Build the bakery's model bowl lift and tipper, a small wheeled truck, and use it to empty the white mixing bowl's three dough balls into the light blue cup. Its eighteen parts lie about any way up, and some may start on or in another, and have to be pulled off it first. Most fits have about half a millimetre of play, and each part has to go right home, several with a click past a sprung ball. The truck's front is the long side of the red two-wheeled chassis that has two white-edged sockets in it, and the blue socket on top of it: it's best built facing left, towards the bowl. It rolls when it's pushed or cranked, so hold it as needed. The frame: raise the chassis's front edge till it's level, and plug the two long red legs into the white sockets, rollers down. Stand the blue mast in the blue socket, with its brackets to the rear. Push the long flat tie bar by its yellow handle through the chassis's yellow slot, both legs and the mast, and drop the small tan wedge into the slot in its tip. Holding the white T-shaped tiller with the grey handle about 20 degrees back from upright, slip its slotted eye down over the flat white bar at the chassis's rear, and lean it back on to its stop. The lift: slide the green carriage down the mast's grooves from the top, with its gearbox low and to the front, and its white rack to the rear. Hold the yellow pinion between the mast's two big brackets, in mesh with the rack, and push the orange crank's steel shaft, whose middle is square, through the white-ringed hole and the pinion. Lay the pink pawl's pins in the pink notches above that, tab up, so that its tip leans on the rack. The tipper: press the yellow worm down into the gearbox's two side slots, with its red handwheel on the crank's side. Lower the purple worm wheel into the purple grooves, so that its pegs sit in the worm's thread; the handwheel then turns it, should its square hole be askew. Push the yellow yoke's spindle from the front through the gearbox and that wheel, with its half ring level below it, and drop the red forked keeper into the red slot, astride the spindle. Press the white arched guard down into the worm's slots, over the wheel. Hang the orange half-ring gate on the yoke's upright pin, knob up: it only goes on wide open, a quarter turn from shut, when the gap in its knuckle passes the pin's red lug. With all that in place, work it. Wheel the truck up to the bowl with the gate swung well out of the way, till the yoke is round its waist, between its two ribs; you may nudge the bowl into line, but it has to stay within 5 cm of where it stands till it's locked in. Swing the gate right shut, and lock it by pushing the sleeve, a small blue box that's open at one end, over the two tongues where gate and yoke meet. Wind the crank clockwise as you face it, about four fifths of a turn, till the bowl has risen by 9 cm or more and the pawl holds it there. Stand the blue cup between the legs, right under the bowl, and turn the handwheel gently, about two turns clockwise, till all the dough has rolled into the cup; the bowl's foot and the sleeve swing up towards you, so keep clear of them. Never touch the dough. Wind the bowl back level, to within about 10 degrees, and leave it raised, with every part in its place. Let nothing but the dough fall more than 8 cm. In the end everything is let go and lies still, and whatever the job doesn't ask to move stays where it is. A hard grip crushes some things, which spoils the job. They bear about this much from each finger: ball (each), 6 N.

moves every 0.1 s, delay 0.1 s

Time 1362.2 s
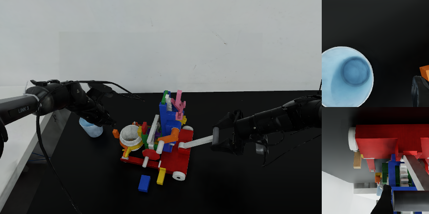C548 R533628333425563520474500403067 L449630351516590540589503455021

L478475494511479488516
L481482495511478489500
L483487496511477489500
L489495496511477490500
L492501495511476490500
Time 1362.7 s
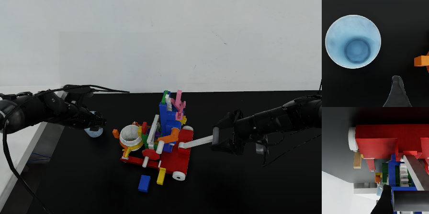C548 R533628333425563520474500403067 L445624345519584552598491480047

L500509492510477492500
L509516489509479494500
L510514492509483496500
L512514491508487498500
L514513491508491500500
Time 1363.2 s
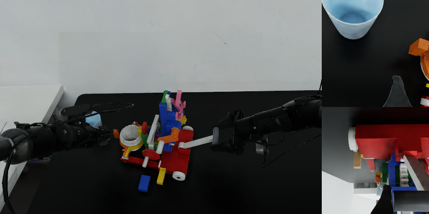C548 R533628333425563520474500403067 L449631337512578561598480505047

L517515488507492501500
L509510494505494502500
L510511492505496503500
L513513488504498504500
L518516482504500505500
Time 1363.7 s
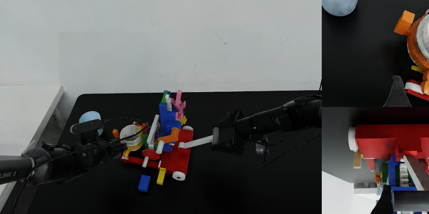C548 R533628333425563520474500403067 L458636330509575565597479510047

L510512489504499504500
L510510488504500504500
L514509484505502505500
L519511478505503506500
L511508486505501505500
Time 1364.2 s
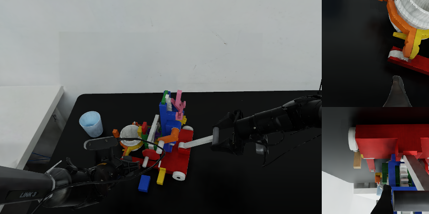C548 R533628333425563520474500403067 L467642320509574566599484504047

L510506486505503505500
L512505482506505506500
L515506478506507507500
L510505484506505506500
L507503488506504505500
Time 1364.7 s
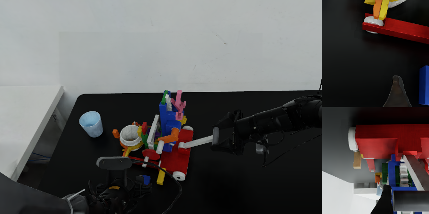C548 R533628333425563520474500403067 L474646308512573567599490494047

L505501491506504504500
L505500492505504504500
L503500494505503504500
L502500496505502504500
L500500498505502503500
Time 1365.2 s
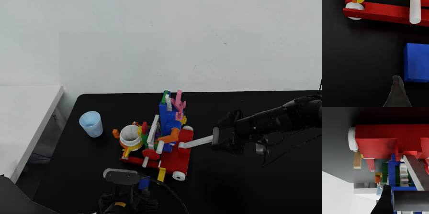C548 R533628333425563520474500403067 L478647301514571569599494486047

L500499500505502503500
L500499500504501503500
L501499500504502503500
L500499501504501503500
L499499504504501503500
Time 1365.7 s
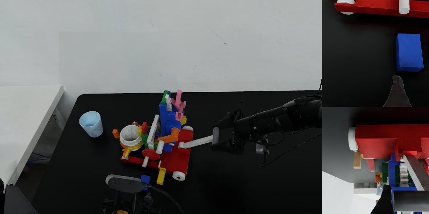C548 R533628333425563520474500403067 L480647297516571569598495482047

L497499506504500502500
L497498507504500502500
L497498507504499502500
L497498508504499502500
L497498508504499502500
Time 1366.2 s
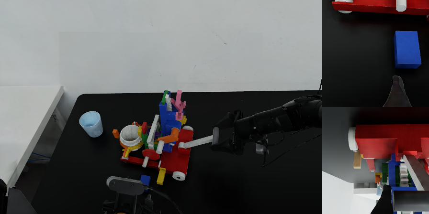C548 R533628333425563520474500403067 L480647297516570569598497481047

L498498507503499501500
L499498505
L500499503
L501499502
hold
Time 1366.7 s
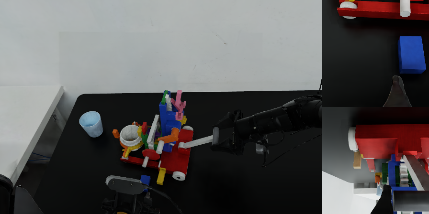C548 R533628333425563520474500403067 L479647298514569571598498482047

hold
hold
L502507509
L502513515
L503516517
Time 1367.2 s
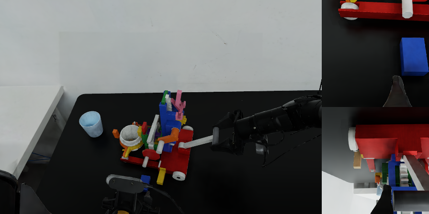C548 R533628333425563520474500403067 L479648300513569571598499482047

L504513514
L505510512
L504508510
L504507508501500499500
L503506507
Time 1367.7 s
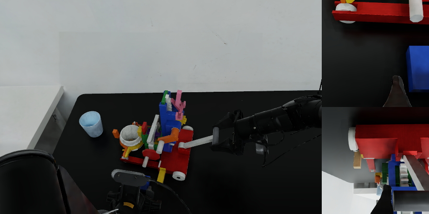C548 R533628333425563520474500403067 L480654305513569571598500482047

L503506507
L503503505
L503503504
L503504505
L503503504
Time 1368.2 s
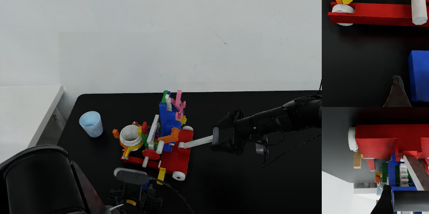C548 R533628333425563520474500403067 L480656308513568572598500482047

L502502502
L502500500
hold
hold
L502500500500500498460
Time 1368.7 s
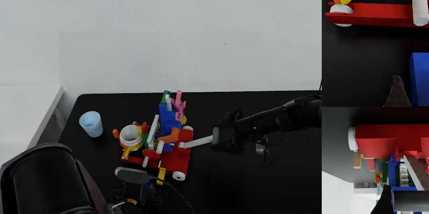C548 R533628333425563520474500403067 L480657308513568572598500482047

L501500500500500499460
L501500500500500499468
L500500500500500500473
L500500500500500500473
L499500500500500500473
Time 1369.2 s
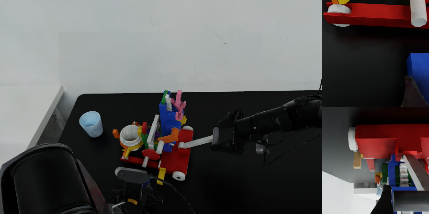C548 R533628333425563520474500403067 L481657308514568572598498482028

L500491499
L500482499
L500475499
L499474498
L498483496
L498492496
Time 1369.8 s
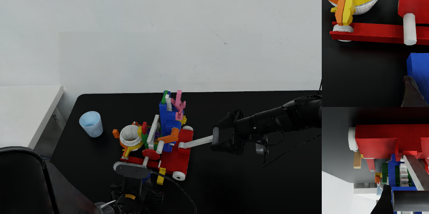C548 R533628333425563520474500403067 L481649309514567573598498482028

L499498496
L499500496
L500499497
L500499497
L499499497
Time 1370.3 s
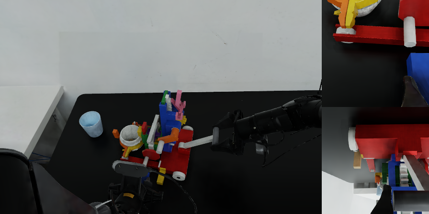C548 R533628333425563520474500403067 L481648309514567572598498482028

L499500498
hold
hold
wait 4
L489492505503500497490
L477485510506499495490
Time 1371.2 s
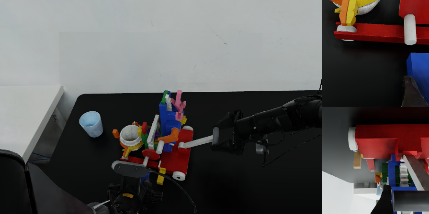C548 R533628333425563520474500403067 L481648308514568572598498482028

L477483512507498494490
L473485513507500494490
L468488512507502495490
L471491510506503497490
L479502509502504499490
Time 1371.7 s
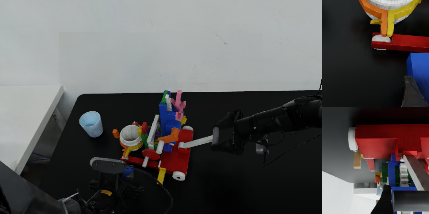C548 R533628333425563520474500403067 L468644311517564575598495483028

L486511509498505500490
L488516509496505501490
L491518506495504502490
L496512505497503501490
L501506509
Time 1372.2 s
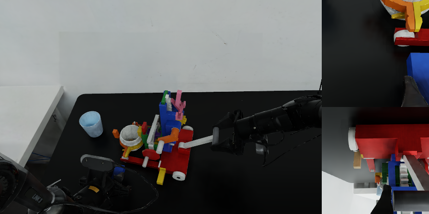C548 R533628333425563520474500403067 L461648313520567572597495477028

L503502512
L504502513
L504502510
L503502510
L503502510
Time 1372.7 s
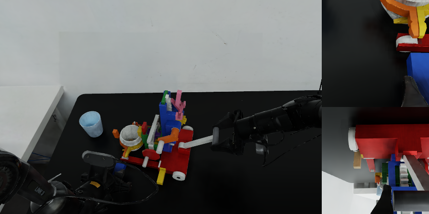C548 R533628333425563520474500403067 L461648316520567572597495477028

L503502511
L504502511
L503503509
L502503506
L501503504
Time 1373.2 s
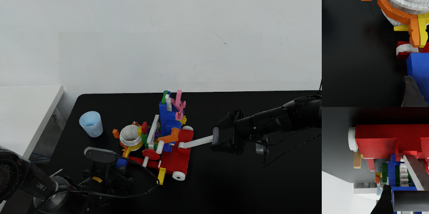C548 R533628333425563520474500403067 L462648319520567571597494477028

L502502504
L502503504
L502503504
L501502503
hold
hold
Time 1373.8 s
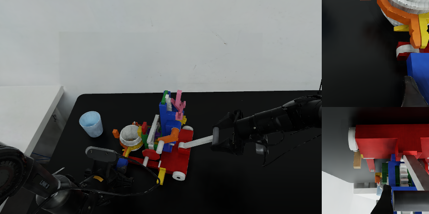C548 R533628333425563520474500403067 L462649320521567571597495477028

hold
hold
L501499503
L502498506500499499490
L501498505
hold
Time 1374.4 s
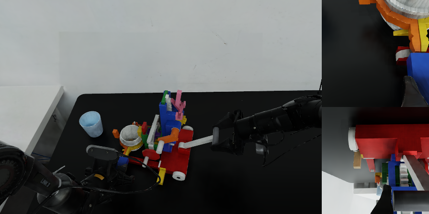C548 R533628333425563520474500403067 L463649321521567571597494477028

hold
hold
hold
hold
hold
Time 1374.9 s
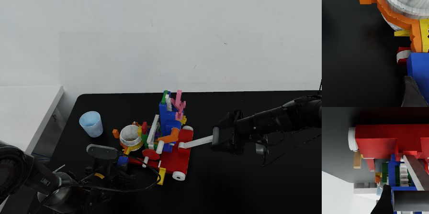C548 R533628333425563520474500403067 L463649321520567571597494477028

hold
L501499501
L501499503
L501499504
L501499504
L501499503
L501500503
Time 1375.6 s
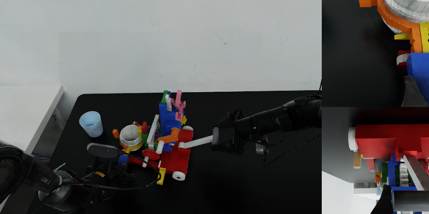C548 R533628333425563520474500403067 L463649322520567571597494478028

L501499505501500500490
L501498506
L502497507502500500490
L502497508
L502496509503500500490
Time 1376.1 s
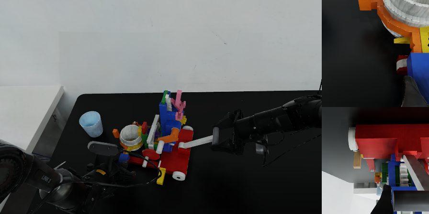C548 R533628333425563520474500403067 L463648324520567571597494478028

L503495511503500499490
L504494512504500499490
L504494514504500499490
L505493514504500499490
L505492515505500499490
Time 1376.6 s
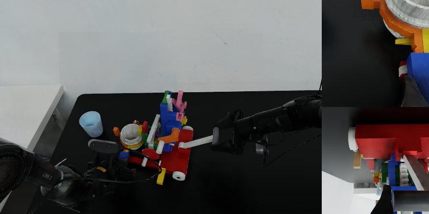C548 R533628333425563520474500403067 L463648326520567572598494479028

L506491516506500499490
L505491515506500499490
L505489516506501499490
L506488517506501499490
L506488518506500499490
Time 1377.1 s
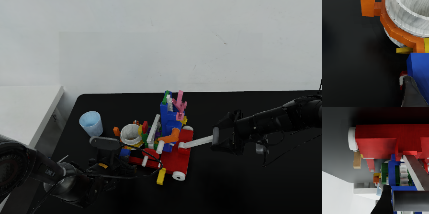C548 R533628333425563520474500403067 L464648328520567572598494479028

L507487519507501498490
L507485521508500498490
L507484522508500497490
L508483521508500497490
L508483519508500497490
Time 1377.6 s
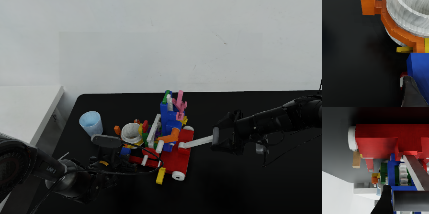C548 R533628333425563520474500403067 L464649329519567571597495478028

L507484518509499497490
L507484517509499496490
L507483518509499496490
L507483517509499496490
L507483518509499496490
L507484517508499497490
L507484516508499497490
L507484516508499497490
L506486514507500497490
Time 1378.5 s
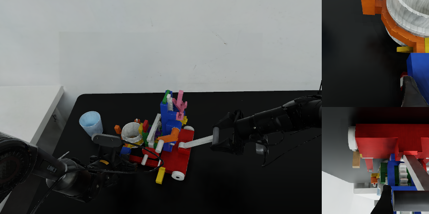C548 R533628333425563520474500404067 L464649330519568571597496478028

L506488511506500497490
L506488511506500497490
L505490509505499497490
L504492507504499497490
L504493506504499498490
L504494504503499498490
L503496502503500498490
L503497501
L503496501
L503496502
L503496502
L503496502
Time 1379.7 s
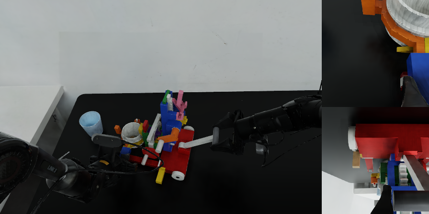C548 R533628333425563520474500404067 L464649330519567571597495478028

L503496502
L503496502
L503496502
L502497502
L502497502
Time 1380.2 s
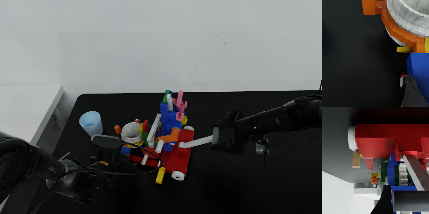C548 R533628333425563520474500404067 L464649330520567572598495478028

L502497502
L502497502
L501497502501502500490
L501497503502504501490
L500497503502506502490
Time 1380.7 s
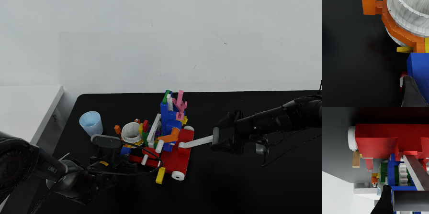C548 R533628333425563520474500404067 L464649330520566572597494478028

L499497503503507503490
L500496506503506502490
L501495508504504502490
L501496506502503501490
L502495508502502501490
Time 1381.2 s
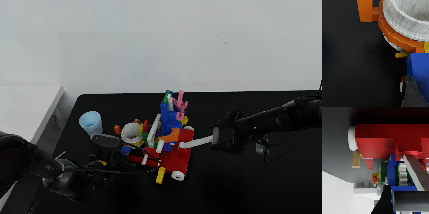C548 R533628333425563520474500404067 L464648330523565572596495473028

L502494510503501501490
L503493512504501501490
L504491514504501501490
L504490515505501501490
L504488516505501500490
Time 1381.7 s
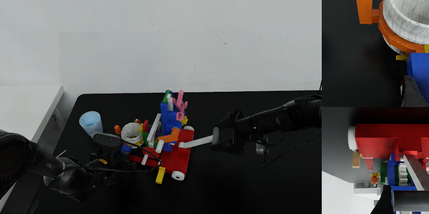C548 R533628333425563520474500404067 L464648331524565572596495473028

L505487518506501500490
L505485519507501500490
L505485518507501500490
L504486516506501500490
L503486515506501499490
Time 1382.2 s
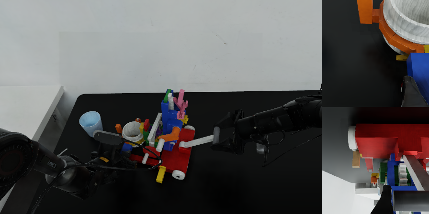C548 R534628334425563521473500404067 L465648333524565572596496472028

L503486515506501499490
L503486515506501499490
L503486515506501499490
L503486515506500499490
L504486514506500500490
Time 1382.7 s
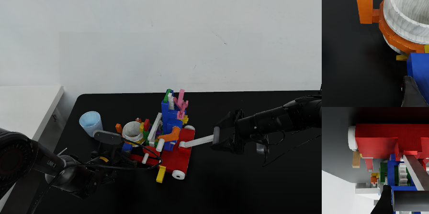C548 R534628334425563521473500404067 L465648333524565572596496472028

L504486514506500500490
L504486515506501500490
L503488512505501500490
L502490510505501500490
L502490510504501500490
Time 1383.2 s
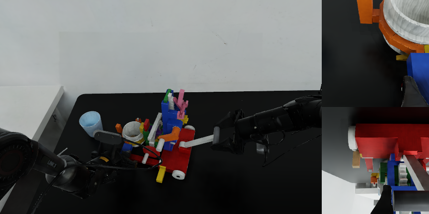C548 R534628334425563521473500404067 L465648333524565572596496472028

L501492508504501500490
L501494505503501501490
L501494505
L500496503502501501490
L499498501501501501490
L499499500
hold
L499498501
L499498501
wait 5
L499501499499500500519
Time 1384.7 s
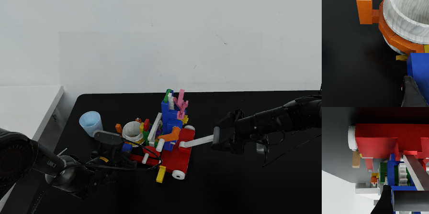C548 R534628334425563521473500404067 L465648333524565572596496472028

L499502498499500500519
L499502498499500500516
L496511492494499501500
L492510481491498502500
L489505473491498502500
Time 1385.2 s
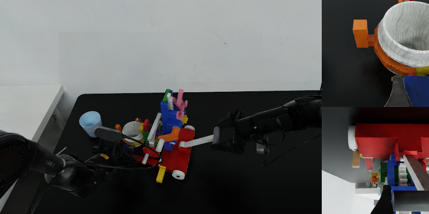C548 R534628334425563521473500404067 L467643336527558577595496469045

L486502466490498502500
L484505460488498503500
L496497457489497497492
L508488454490496491492
L520485458491495485500
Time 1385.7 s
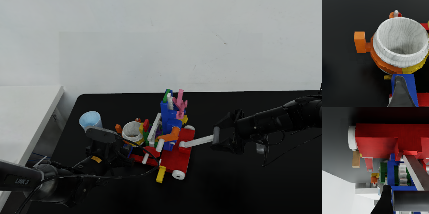C548 R534628334425563521473500404067 L467632329530554579595494468040

L524487463491494482500
L525492467489494481500
L524494469489495481500
L523496469487496481500
L522498469487497481500
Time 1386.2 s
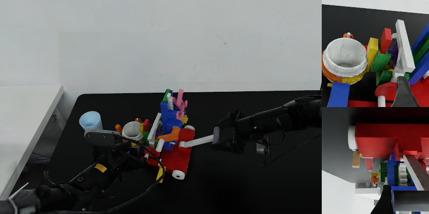C548 R534628334425563521473500404067 L481616320542540581589467469038

L520499468486498481500
L518499467486499482500
L508507475487498489500
L499516484488498496500
L493524490489498502500
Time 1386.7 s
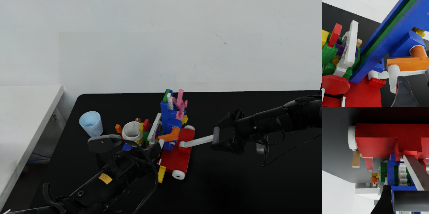C548 R534628334425563521473500404067 L491605311553530579577442471038

L493526491490499504500
L493526491490499504500
L493526491490499504500
L494523492491500504500
L496518494493500504500
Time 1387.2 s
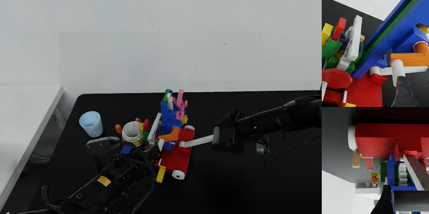C548 R534628334425563521473500404067 L490607310552533579577441475038

L498512496495500503500
L499507499
L500503500
hold
hold
